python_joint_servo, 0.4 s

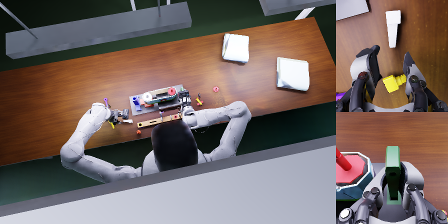R joints 5 -49 -42 -115 53 53 -66, 501 -167 125, 97 2 -26, 2 -100 0, 17. L joints -22 -33 44 -88 59 -54 4, 394 304 63, -7 -34 -94, -98 20 -1, 35. Camera 63 16 1425, 23 -4 -97, -20 -98 -1
right.servo_j([0.091, -0.860, -0.725, -2.000, 0.926, 0.917, -1.146])
right.gripper.move(0.017)
left.servo_j([-0.385, -0.577, 0.774, -1.531, 1.025, -0.941, 0.071])
left.gripper.move(0.035)

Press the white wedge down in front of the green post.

right.servo_j([0.117, -0.884, -0.768, -1.994, 0.968, 0.886, -1.171])
right.gripper.move(0.002)
left.gripper.move(0.036)
